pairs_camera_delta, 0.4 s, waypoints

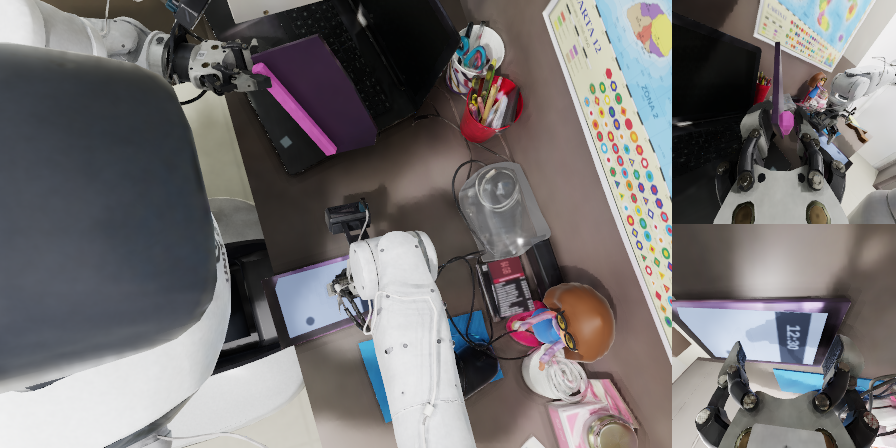R 44 101 986, -13 18 97, 96 -21 17, 111. L -100 -223 850, 96 16 -21, -25 81 -52, 26. Camera 1005, 0 -16 -99

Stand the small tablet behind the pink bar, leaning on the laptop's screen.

R: position x=-31 y=+9 z=+0 rotation rx=+0.0 ry=-0.4 rz=-0.4 grip=-1 | L: position x=+20 y=-51 z=+42 rotation rx=-25.5 ry=-11.5 rz=-1.7 grip=-26
